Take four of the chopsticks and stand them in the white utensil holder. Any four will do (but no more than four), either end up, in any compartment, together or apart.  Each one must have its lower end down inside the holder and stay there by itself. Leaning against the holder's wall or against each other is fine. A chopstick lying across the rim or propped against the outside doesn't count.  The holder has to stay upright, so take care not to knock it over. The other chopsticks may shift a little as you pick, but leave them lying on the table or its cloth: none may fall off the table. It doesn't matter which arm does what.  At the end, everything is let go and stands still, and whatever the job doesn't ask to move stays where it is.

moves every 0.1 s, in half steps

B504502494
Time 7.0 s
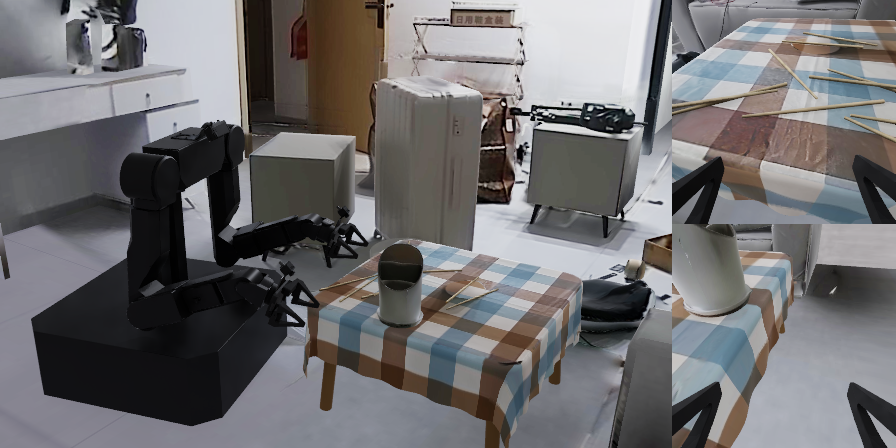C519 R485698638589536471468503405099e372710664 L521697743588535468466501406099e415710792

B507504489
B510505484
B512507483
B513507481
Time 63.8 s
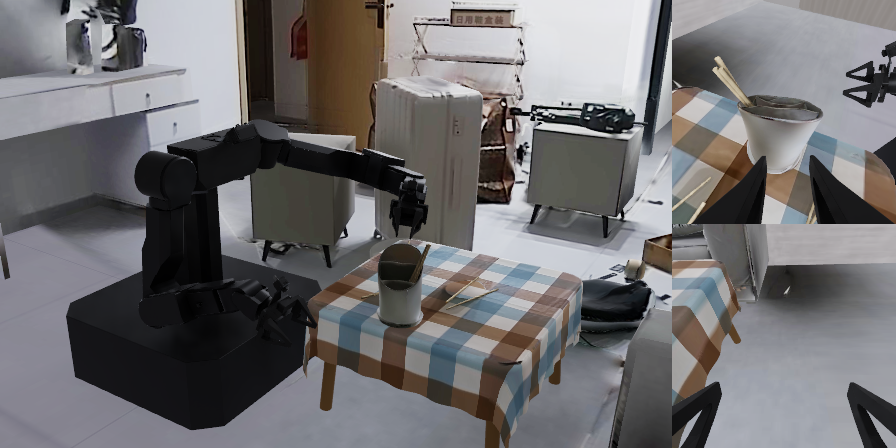C519 R482698613579536449445503417100e378710667 L544661678479545413402490519032e530635791

L485504547532504487500
L486502549532504487500
L487504546532504487500
L486512545534504486500
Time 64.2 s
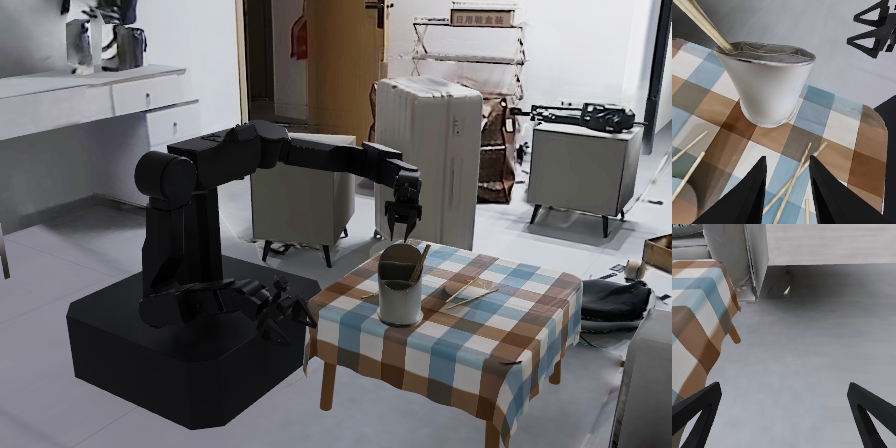C519 R482698613579536449445503417100e378710667 L542668687481568429402492519032e529631794

L484514541532504487500
L483516540532504487500
L486520537534504486500
L487520535534504486500
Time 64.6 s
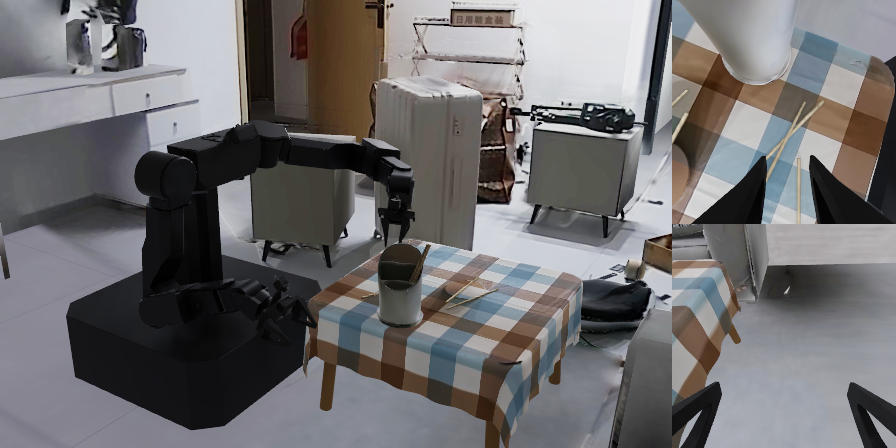C519 R482698613579536449445503417100e378710667 L539676695486586450402495519032e530628794

L487520527530504488500
L486520523529506486500
L486520516528506489500
L484518508525508491500
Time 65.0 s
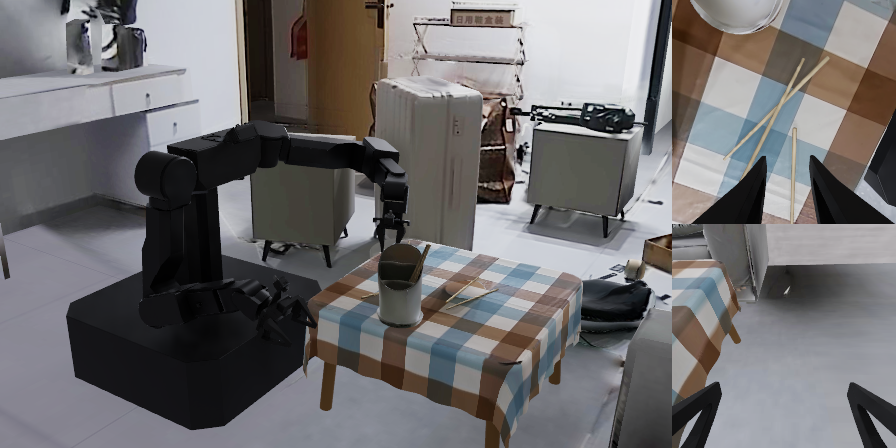C519 R482698613579536449445503417100e378710667 L537684701491596472402497519032e531627791

L489516505522506490500
L493516507522504490500
L492518505520506490500
L492520503518506491500
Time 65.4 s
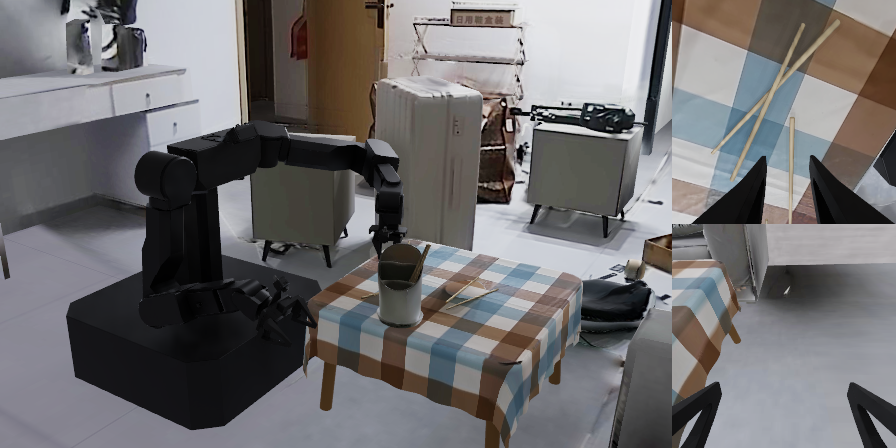C519 R482698613579536449445503417100e378710667 L536691704496599489402499521032e532627786

L491528504517504494500e509474466
L492536503515504493500e510474463
L502530503512504492500
L502524499
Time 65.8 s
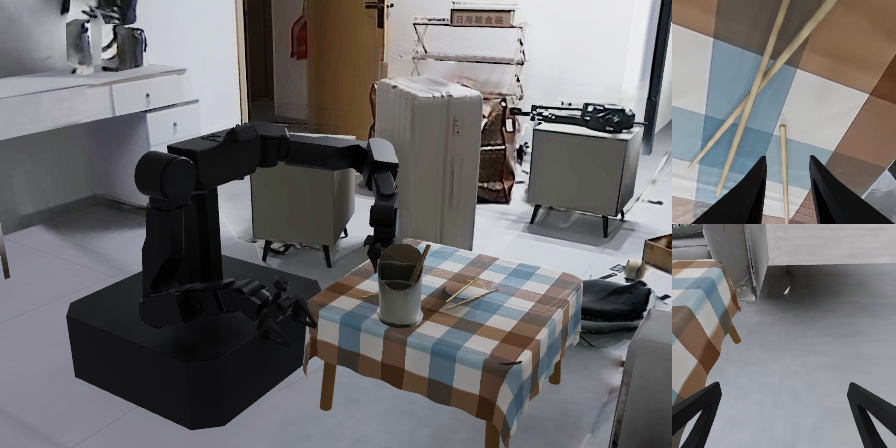C519 R482698613579536449445503417100e378710667 L533699704500600499403500524032e534626780

L504514500
L504514502e502484489
L501522502e504484483
L505514504
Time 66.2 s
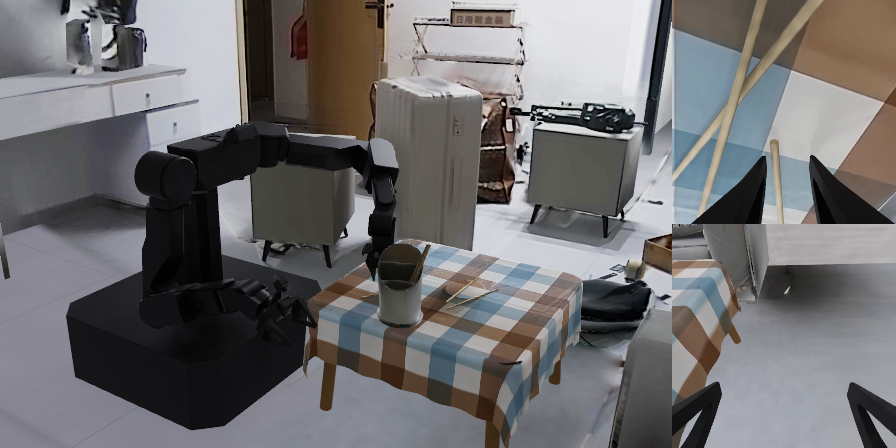C519 R482698613579536449445503417100e378710667 L532706706498600500403498524032e534626778

L513490494
L513490494
L510494494
L508498495
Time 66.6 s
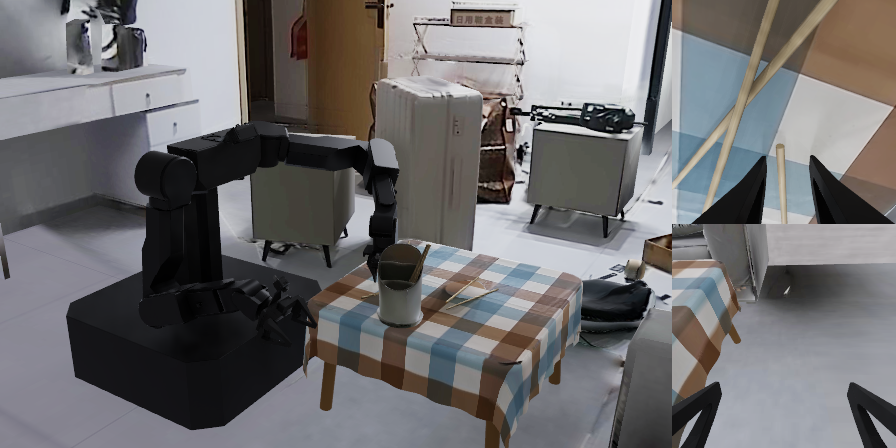C519 R482698613579536449445503417100e378710667 L533706705499600499403499524032e534626777

L507502496e502486489
L505504497e503486486
L506502501
L507496500
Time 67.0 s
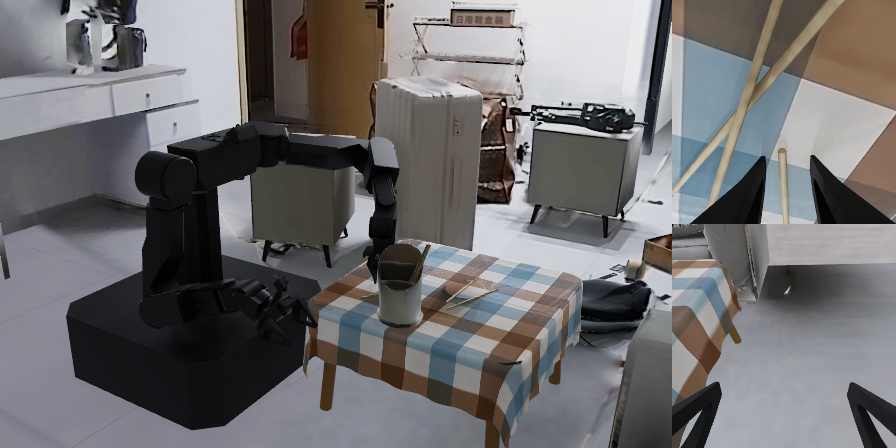C519 R482698613579536450445503416100e378710667 L533707705500600499403500525033e534625776

L508496502
L508498502
L508498502
L508496502
L508496502
L508498502
L508498502
L508498502
L508496502
L508496502
L508498502
L508498502502498499480
L508500502502498499480
L510500501502496499476
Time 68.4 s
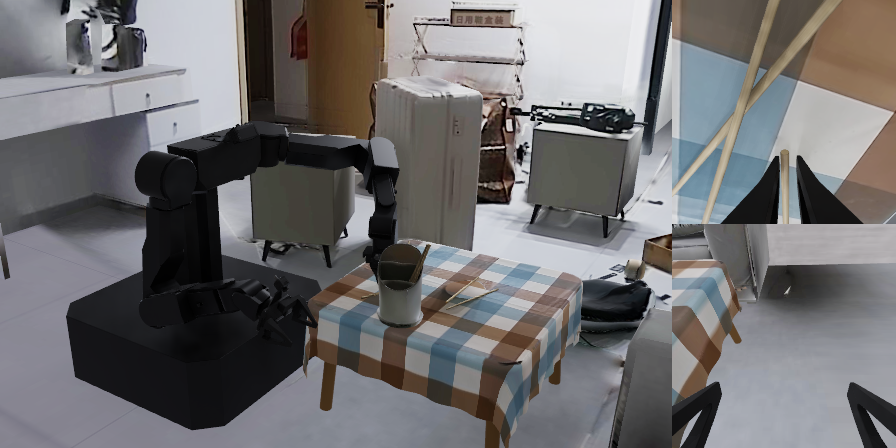C519 R482698613579536450445503416100e378710667 L533707704499600499403500525008e534625776

L509496504502496496487
L508496505
L507496503
L507496503
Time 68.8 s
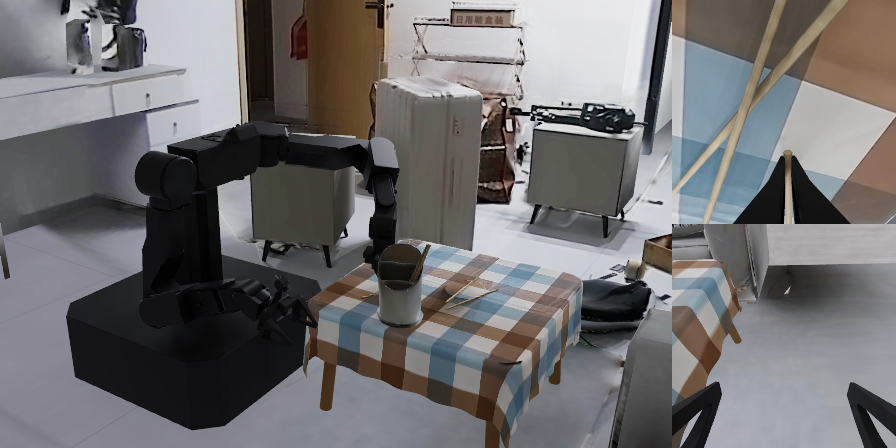C519 R482698613579536450445503416100e378710667 L533707704500600499403500524004e534625776

L507474503
L507452503
L501414497492496498496
L504380491485492495496
